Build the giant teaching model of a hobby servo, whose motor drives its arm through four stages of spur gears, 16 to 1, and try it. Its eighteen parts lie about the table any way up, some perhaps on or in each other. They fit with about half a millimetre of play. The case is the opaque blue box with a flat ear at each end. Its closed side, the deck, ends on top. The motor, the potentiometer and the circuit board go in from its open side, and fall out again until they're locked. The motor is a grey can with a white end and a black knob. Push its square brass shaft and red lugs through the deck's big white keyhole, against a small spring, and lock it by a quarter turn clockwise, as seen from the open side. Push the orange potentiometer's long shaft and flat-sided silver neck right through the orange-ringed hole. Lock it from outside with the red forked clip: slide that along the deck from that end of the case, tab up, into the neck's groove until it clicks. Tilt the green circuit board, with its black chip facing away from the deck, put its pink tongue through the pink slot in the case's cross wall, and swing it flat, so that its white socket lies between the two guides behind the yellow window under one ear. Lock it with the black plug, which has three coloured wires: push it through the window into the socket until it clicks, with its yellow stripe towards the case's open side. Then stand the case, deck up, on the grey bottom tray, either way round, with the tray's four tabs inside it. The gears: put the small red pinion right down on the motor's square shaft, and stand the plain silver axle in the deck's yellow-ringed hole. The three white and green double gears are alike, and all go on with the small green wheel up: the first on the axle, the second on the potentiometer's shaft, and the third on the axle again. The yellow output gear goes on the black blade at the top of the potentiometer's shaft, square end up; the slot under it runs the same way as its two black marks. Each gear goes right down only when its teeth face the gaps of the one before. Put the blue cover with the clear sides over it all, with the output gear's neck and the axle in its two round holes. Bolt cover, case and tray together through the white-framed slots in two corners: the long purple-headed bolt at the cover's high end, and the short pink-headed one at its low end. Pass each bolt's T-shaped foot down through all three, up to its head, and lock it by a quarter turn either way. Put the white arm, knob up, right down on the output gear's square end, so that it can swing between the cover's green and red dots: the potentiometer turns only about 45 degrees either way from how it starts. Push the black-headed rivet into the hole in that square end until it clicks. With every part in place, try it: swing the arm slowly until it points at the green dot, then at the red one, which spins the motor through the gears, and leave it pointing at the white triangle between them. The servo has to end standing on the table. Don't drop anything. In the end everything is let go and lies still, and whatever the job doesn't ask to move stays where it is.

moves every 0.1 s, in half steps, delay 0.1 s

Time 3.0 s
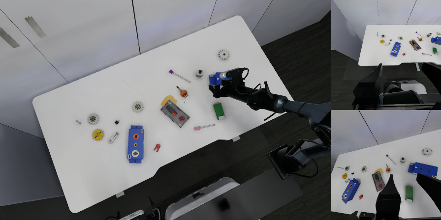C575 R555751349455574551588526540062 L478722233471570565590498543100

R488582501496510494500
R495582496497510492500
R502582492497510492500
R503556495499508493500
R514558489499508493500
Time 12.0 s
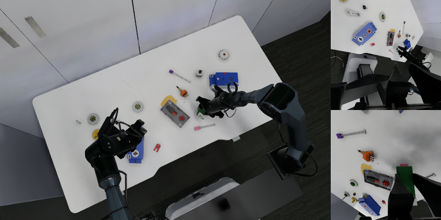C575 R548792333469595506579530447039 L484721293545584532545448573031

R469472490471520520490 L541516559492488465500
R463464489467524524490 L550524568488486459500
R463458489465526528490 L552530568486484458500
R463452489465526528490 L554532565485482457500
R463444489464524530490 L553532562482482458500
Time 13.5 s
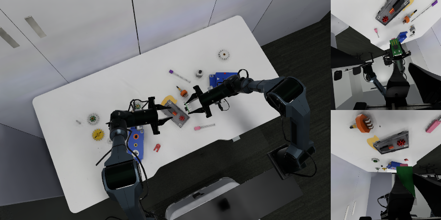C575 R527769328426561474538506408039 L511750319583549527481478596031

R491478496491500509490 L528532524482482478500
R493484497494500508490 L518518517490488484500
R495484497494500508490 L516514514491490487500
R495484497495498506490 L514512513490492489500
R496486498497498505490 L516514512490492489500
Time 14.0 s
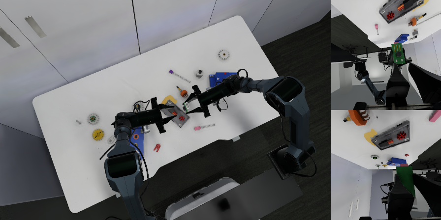C575 R526767327424558472537504407039 L514756321585544530472490595031

R498490499 L515512511492492489500
R500496500 L515510511493492490500
L513510510493492490500
L513510510492492489500
L512508508493494492500
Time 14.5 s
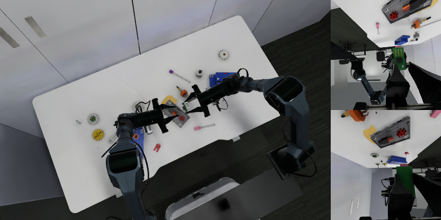C575 R526766327423557471537503407039 L516759322585542531468496595031

L510502507496496494500
L508498506
L506496507
L504496506
L505496504
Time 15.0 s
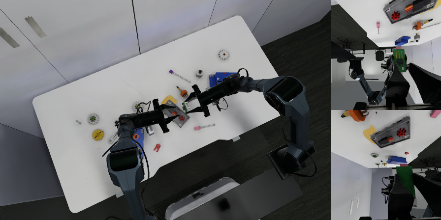C575 R526766327423557471537503407039 L517760323586541531466499594031

L505494504
L505494504
L504496502
L504498502
L502498501
hold
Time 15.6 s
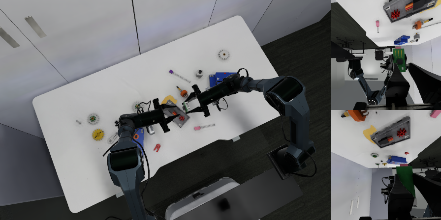C575 R526766327423557471537503407039 L517760323586541532465499594031

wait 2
L511502505499500502500
L519504511
L525506514497498501500
L518506513
L513508510
L511510510
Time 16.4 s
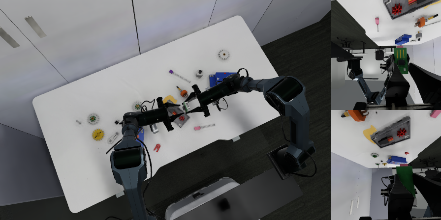C575 R526766327423557471537503407039 L521760325586540531466500594031

L511512510
L511512510
L511512510
L506508507
L502506505
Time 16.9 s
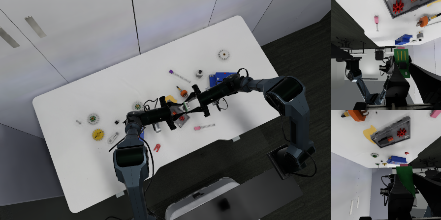C575 R526766327423557471537503407039 L524761326586541531466500594031

L498504504
L496504503
L496504503
L496504503
L497504501
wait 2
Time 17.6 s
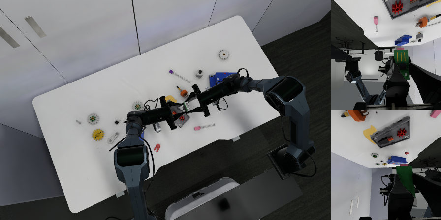C575 R526766327423557471537503407039 L524762327585541532465500594031

hold
hold
L500500500499498502469
L500500500500500500469
L501500498500500500483
L502500496500500500486
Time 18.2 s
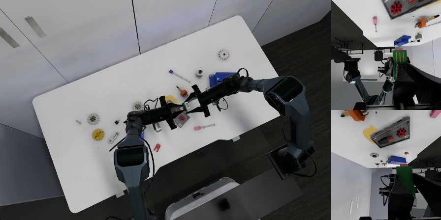C575 R526766327423557471538503407039 L524762327585542533464499593015

L502500496500500500486
L502500496500500500486
hold
hold
hold
hold
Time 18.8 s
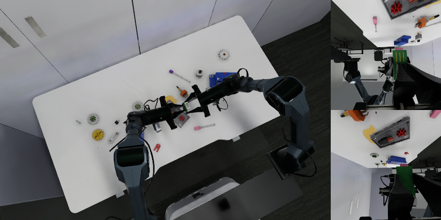C575 R526766327423557471538503407039 L524762327585541533464499593015

R500500500500502500514
R500500500500502500514
R500500500500502500510
L498498504
R501504498 L498496504
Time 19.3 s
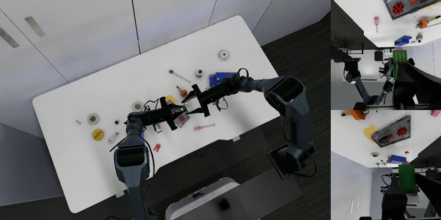C575 R525766327423557472537503407051 L524762326585542533464500593015

R501504498 L498498504
R501504498 L498498504
R501504498 L498496504
L498496504
L498498504
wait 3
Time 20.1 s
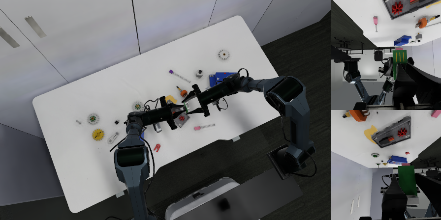C575 R525766328423557472536504407051 L524762327585542533464500593015

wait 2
R518488504
R533478509
R547466513
R552460516
R552468507510488498500
R553476500520478494500
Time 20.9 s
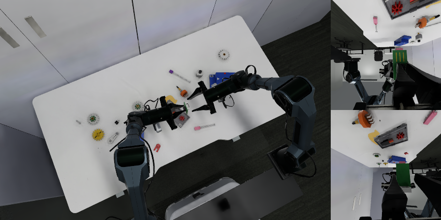C575 R533761331423558474537506407051 L524762327585542533464499593015

R553482496528470491500 L500494500507512510490
R555486495534468489500 L503488499516522518490
R558490499536466490500 L506488501521530525490
R558492503538468489500 L511488501523532526490
R562494509539470487500 L517490501525534527490
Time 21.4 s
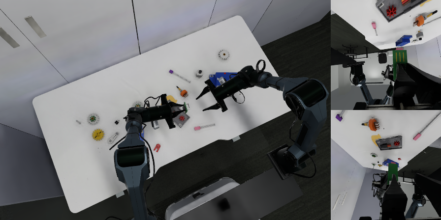C575 R543758330432568472556522420051 L524761327584548525478488597015

R562494514539470487500 L521494503525534527490
R563494516540470486500 L522500504526534530490
R565494517540470486500 L526504506526534530490
R564492519540470486500 L527510508526534530490
R565492522538470485500 L528516511526532530490
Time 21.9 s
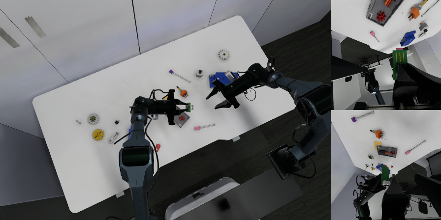C575 R555755332443579478573535441051 L528760328579560515505470595015

R567492522539470483500 L527524513526532530490
R568492525539470483500 L529530514526532530490
R569490528540470481500 L531532514526532530490
R568488530540470481500 L533534515526534530490
R570486530538470480500 L532536517527534528490
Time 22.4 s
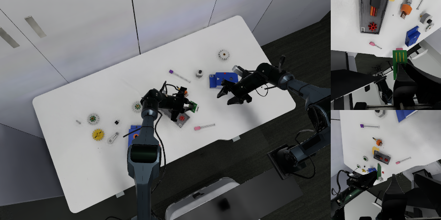C575 R567753335455589487586539467051 L533764330569572508533459585015

R570484530539470478500 L534536518528534529490
R571482533539470478500 L533538520528532529490
R571482533539470478500 L535538521528532529490
R570480535537472478500 L535538521528532529490
R570478535538472476500 L535540521528532529490
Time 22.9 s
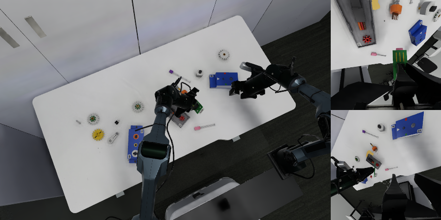C575 R579749339468595501595532495051 L539771333556582505560455566015

R570474535538472476500 L534540522528532529490
R570470535537472473500 L535540523528534529490
R569468537537472473500 L534540522528534529490
R569466537535472472500 L534540522528534529490
R569464537536472470500 L532540522529534527490
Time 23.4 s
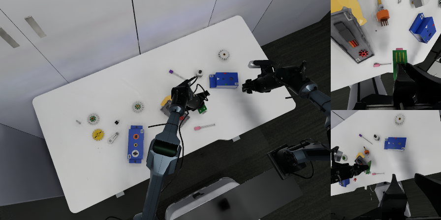C575 R591744344481597516597516517051 L545779335542590507579459545015

R567462536536472470500 L532540522529534527490
R546472528525480479500 L532538522529534527490
R528482520515490487500 L532536522531534528490
R513492515509496495500 L528534520531536528490
R507494512505498498500 L528532520532536526490
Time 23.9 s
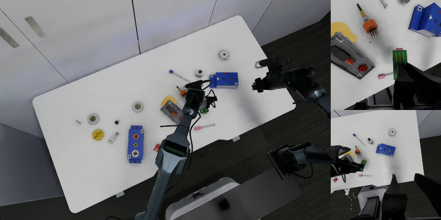C575 R600740347491595528595500532051 L549787337527595513594471519015

R506494511505500498500 L524530520530536525490
R506492511 L522530519530536525490
R504494511 L518518517523526517490
R503494508 L517516515523524517490
R501494507 L517514515522524515490
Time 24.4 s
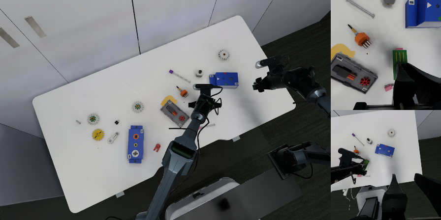C575 R601740348491595530594498533051 L552794339514596523599487493015

R500496504 L516512514522524515490
R498496504 L514516507516520512490
L513520501513516510490
L511524501512516508490
L511524501512516508490
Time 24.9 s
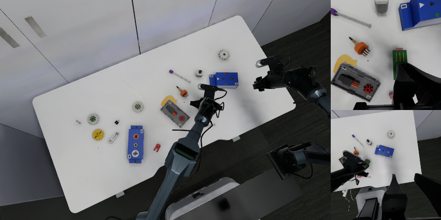C575 R601739349492595531595498532051 L553796341509595531598497481015

L511518501509512504490
L513510501505508503490
L513506501504506500490
L513502501504506500490
L513500501504506500490
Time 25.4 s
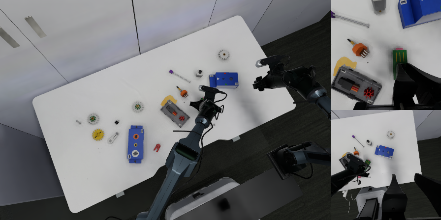C575 R601739349491595531595498532051 L552799341508594532598500478015

L513498501504504500490
L513498501
L509500500
L504502502
hold
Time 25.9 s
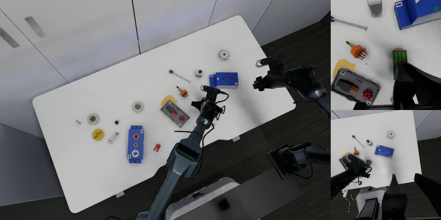C575 R601739349491595531595498532051 L554799341508594534597500475015

hold
hold
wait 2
L499504502
L502510501
L502510501
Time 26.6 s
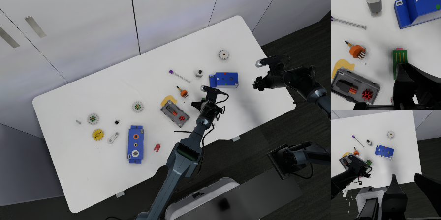C575 R601739349491595531595498532051 L554800341508594534597500475015

L502512501
L502512501
L503508504
L503504504
hold
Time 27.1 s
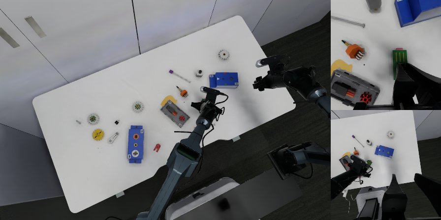C575 R601739349491595531595498532051 L554802341508594534597501475015

hold
hold
hold
L501502498498500499514
L499502497498500499514
L499502497498500499511
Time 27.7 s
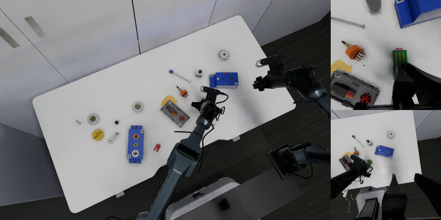C575 R601739349491595531595498532051 L554802341508594534597500475027

hold
hold
hold
hold
hold
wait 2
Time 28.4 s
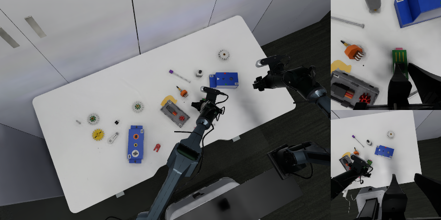C575 R601739349491595531595498532051 L554802341509594534597500475027

L495480496500500500540
L493462490499500502540
L496444489500500500540
L499432493503500499531
L477436483500500500518
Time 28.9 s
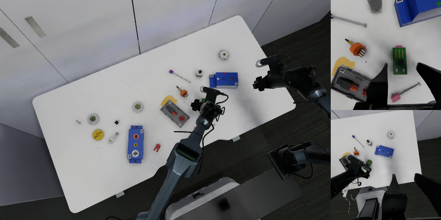C575 R601739349491595531595498532051 L553796339508594533597500475086

L456444471498498499506
L442452468498496499500
L433460469498494499500
L429468469496494500500
L427474468496494500500
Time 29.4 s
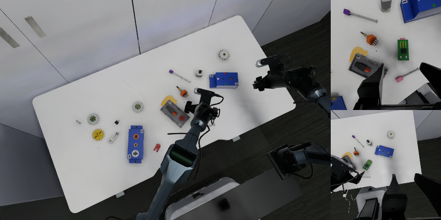C575 R601739349491595531595498532051 L541787331506595529598500478091

L428478466494494499500
L428480464494494499500
L428482464494494499500
L428486466493494501500
L426488465493492501500
